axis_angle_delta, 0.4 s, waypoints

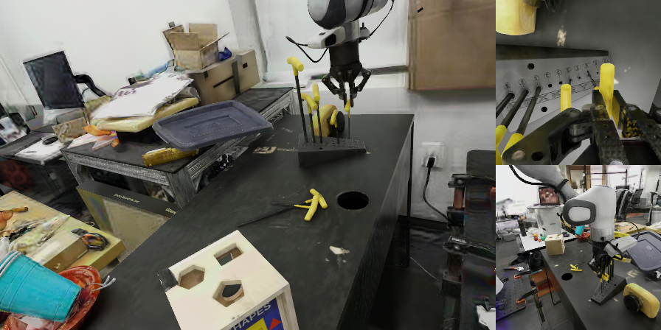R 472 -305 148, -3 -1 -100, -99 -13 3, 13. Camera 231 539 463, 54 -70 -47, -84 -50 -22

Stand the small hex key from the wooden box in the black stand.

position: -0.8 0.7 -0.6; rotation: -0.83 -0.04 0.55 0.1; gripper: 0.0
